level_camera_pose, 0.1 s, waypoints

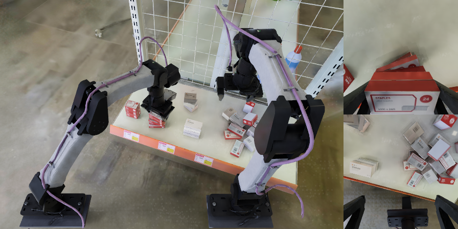R 217 565 496, -1 100 9, 100 2 -5, 89. L -54 730 543, 0 100 0, 84 0 -55, 68. Camera 789, 0 80 60, 100 0 0
R554641374499600509600502495089 L487682386500600500584500445068

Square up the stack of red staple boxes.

R554641374499600509600501496090 L486681385499600499591500459062
